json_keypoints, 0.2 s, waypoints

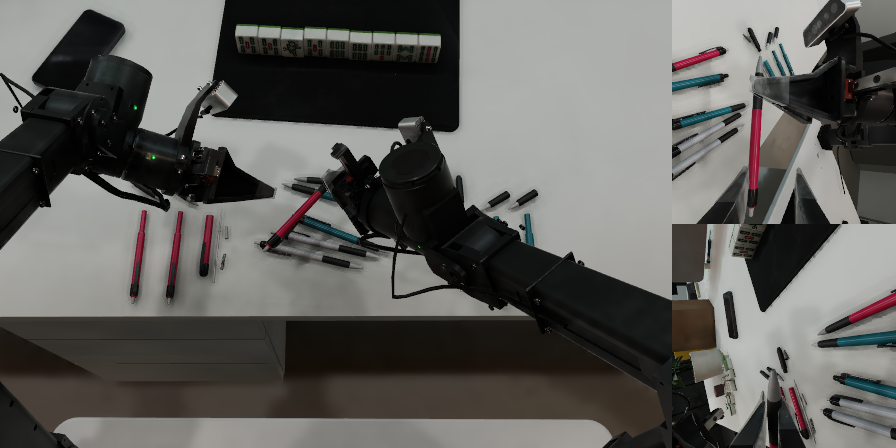R 348 2 120, 58 58 -57, -33 -47 -82, 10. L 316 87 159, -7 -89 -46, -39 -40 83, 29. Camera 0 1 850, 37 0 -93, 0 -100 0
{"right": {"points": [278.2, -68.1, 188.0, 352.5, 8.9, 131.7, 342.6, -4.9, 107.5]}, "left": {"points": [325.0, 193.5, 214.5, 306.7, 77.5, 179.8, 326.0, 97.0, 139.0]}}

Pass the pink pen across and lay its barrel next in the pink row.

{"right": {"points": [273.2, -77.7, 190.3, 351.9, 2.2, 146.6, 345.8, -4.1, 128.6]}, "left": {"points": [326.1, 183.1, 211.7, 307.9, 67.6, 174.9, 328.1, 88.4, 133.8]}}
